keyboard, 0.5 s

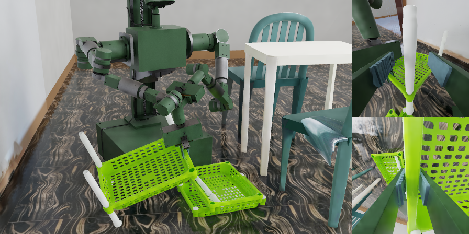R 40 711 1505, 15 95 29, -95 21 -21, 19. L -19 546 1599, -52 41 -75, -81 5 59, 60. Camera 1111, 0 34 94, 100 0 0

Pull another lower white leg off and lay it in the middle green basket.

R> x19 L> a16 r2 s21 j1 x15
